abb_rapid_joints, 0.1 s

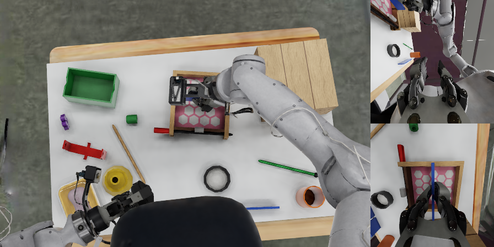R joints -30 -65 15 -63 -47 -41 40, 468 -59 82, 7 46 -88, 99 -13 0, 6. L joints 61 -28 2 -105 -25 -46 7, 225 77 218, 42 -91 0, 0 0 100, 25. Camera 186 -9 1345, 17 -1 -99, -8 -100 0
T_ROB_R: MoveAbsJ [-29.9,-65.1,15.1,-62.8,-47.1,-40.7,39.9], vmax, fine, tool0;
T_ROB_R: g_MoveTo 6.0;
T_ROB_L: MoveAbsJ [60.9,-28.0,1.6,-104.9,-25.2,-46.2,7.3], vmax, fine, tool0;
T_ROB_L: g_MoveTo 24.6;

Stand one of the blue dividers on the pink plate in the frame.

T_ROB_R: MoveAbsJ [-28.8,-64.8,12.6,-62.9,-45.7,-39.7,38.8], vmax, fine, tool0;
T_ROB_R: g_MoveTo 0.0;
T_ROB_L: g_MoveTo 24.5;
